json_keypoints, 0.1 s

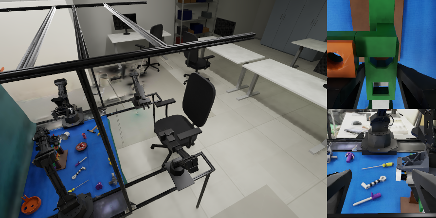R 4 -179 299, 1 100 -4, 100 -1 2, 66. L 114 -46 136, 2 -1 -100, 99 -13 2, 32. Camera -346 1033 1182, -32 -70 -63, -91 42 0
{"right": {"points": [2.8, -299.0, 304.1, -39.6, -178.9, 298.3, 46.6, -179.3, 300.3]}, "left": {"points": [112.2, -45.5, 255.8, 139.6, -49.3, 136.2, 88.5, -42.8, 135.4]}}

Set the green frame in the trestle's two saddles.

{"right": {"points": [2.8, -299.0, 304.2, -39.6, -178.9, 298.5, 46.6, -179.3, 300.6]}, "left": {"points": [113.2, -43.3, 249.4, 125.1, -44.4, 129.5, 105.2, -42.0, 129.2]}}
